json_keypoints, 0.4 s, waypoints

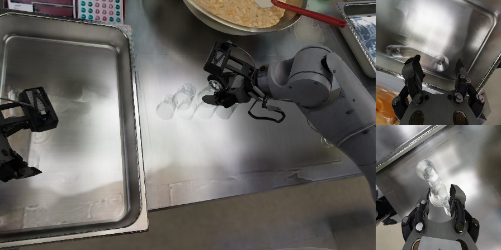R 493 -63 109, 28 53 -80, 88 -47 -1, 45. L 347 326 113, 22 -38 -90, -91 -42 -4, 77. Camera 151 196 704, 37 -29 -88, -11 -96 26
{"right": {"points": [459.3, -126.7, 204.6, 463.6, -47.2, 109.0, 521.4, -78.0, 108.5]}, "left": {"points": [321.1, 372.1, 220.6, 303.0, 306.3, 110.6, 391.3, 346.7, 114.9]}}

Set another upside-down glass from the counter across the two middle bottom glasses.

{"right": {"points": [458.9, -125.6, 204.2, 465.9, -47.8, 108.5, 518.0, -75.4, 108.0]}, "left": {"points": [319.1, 372.9, 217.9, 300.1, 307.0, 107.9, 389.3, 348.0, 111.8]}}
